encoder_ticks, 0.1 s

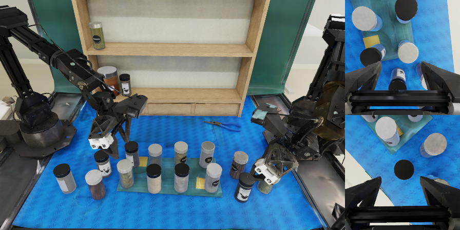R joints 61 0 26 -28 70 113, -233 -228 145, 26 37 -89, 76 -65 -5, 62. L joints -28 -7 28 3 52 -17, -161 142 148, -10 -27 -96, -97 23 3, 62. Camera -621 5 603, 81 -1 -59, 0 -100 2
2740,2046,2339,1733,2846,3330,62,1729,1968,2372,2079,2640,1860,62

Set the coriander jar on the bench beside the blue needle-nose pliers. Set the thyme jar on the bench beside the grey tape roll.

2757,2086,2284,1745,2909,3405,62,1723,2010,2307,2069,2714,1854,62
